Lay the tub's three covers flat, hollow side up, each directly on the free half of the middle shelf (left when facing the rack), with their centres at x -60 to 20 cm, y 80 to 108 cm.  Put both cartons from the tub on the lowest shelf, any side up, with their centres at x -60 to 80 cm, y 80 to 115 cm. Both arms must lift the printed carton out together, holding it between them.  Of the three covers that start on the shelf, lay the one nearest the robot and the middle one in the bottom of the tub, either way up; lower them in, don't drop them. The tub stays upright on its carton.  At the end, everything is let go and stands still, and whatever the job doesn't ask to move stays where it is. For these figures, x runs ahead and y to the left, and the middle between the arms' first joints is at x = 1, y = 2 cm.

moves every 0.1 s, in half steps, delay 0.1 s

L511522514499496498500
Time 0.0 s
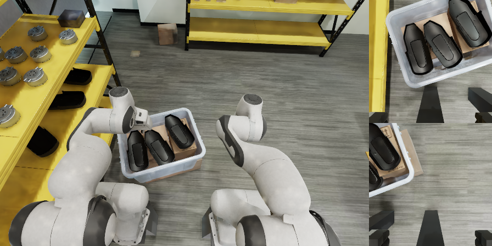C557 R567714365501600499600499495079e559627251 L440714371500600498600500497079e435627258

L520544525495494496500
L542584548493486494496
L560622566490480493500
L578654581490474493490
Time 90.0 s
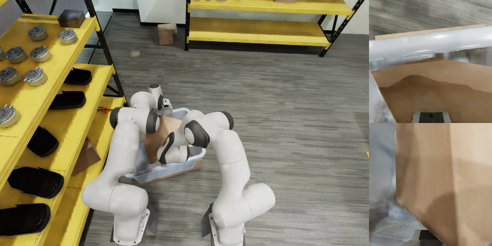C557 R483811392477596514592517535000e528669352 L460804455507598481598497518000e448683369

R511458512 L514488479491494502500
R504466516505502504500 L510498474491494502500
R498474520505502504500 L508506471493494502500
R492488521505502504500 L501520469494496500500
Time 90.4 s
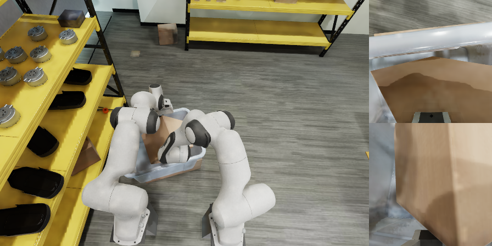C557 R484811392477596514592517535000e529668352 L461803454507598480598497518000e448683368

R484500518505502504500 L495532467494496500500
R473516515505502504500 L481550465494496500500
R462530516505502504500 L471560464496496501500
R440526514507502506500 L452556463
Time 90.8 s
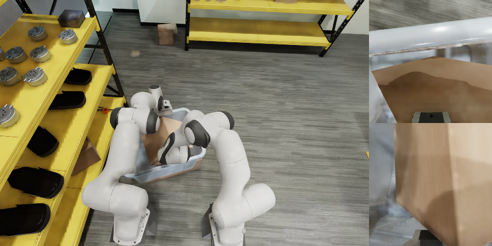C557 R483813390477596513592517535000e528670352 L460806453506598479598498519000e447684369

R424522509505504506500 L436550456
R415522500503506505500 L426550447
R410522492501508502500 L421552441
R413526491501508502500 L422554438
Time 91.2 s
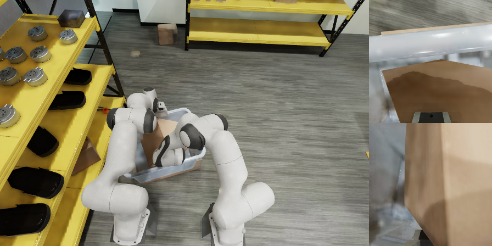C557 R472815389475596514591519538000e522674351 L449810451507598480598497520000e443685370

R414528494502510501500 L424552440
R421528498501510502500 L429552444
R426528503499510502500 L434550449
R433528509499510502500 L440546455
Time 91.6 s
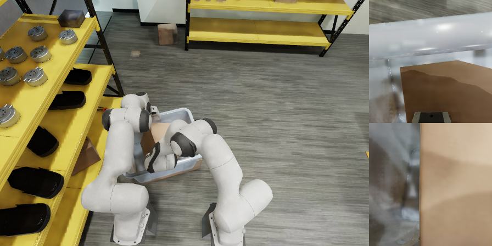C557 R460820383474596514590519538000e512679346 L436816446507597479598497520000e438686370

R438526513499510502500 L443544458
R447524518501510502500 L451542463
R453524517501510502500 L457540462
R461522520502510501500 L465538465
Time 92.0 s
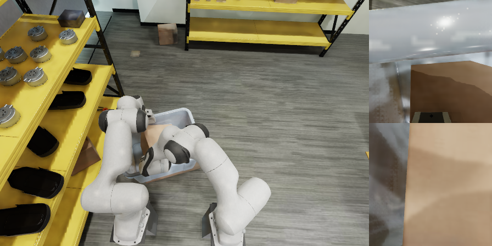C557 R450824380474596513590519538000e506684342 L427822443507597479598497520000e433688370

R467520521502510501500 L470536468
R472514523502512501500 L475530472
R476512524501512502500 L481528473
R485508523499512502500 L487522480
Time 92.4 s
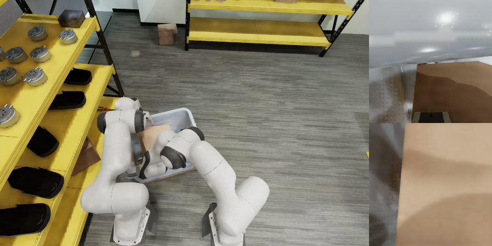C557 R446827379474596514590518539000e502688339 L422825441507598479598497520000e431690371

R492506521499512504500 L491518487
R496504522499510504500 L495514488
R498502522499510502500 L497514489
R498502522499510502500 L497514489
